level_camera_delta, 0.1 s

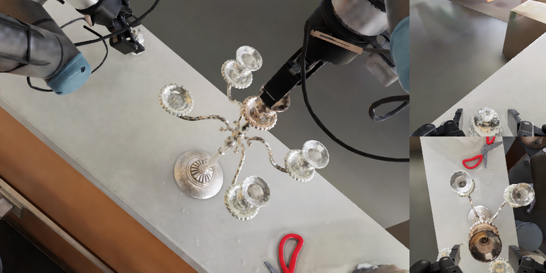R 312 501 372, 0 100 0, -69 0 -72, 68. L 156 812 651, 69 71 14, 19 0 -98, 63. Camera 847, 32 83 45, 93 -36 0

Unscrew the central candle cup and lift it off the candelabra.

R500500500500500500499 L494482498500500500499
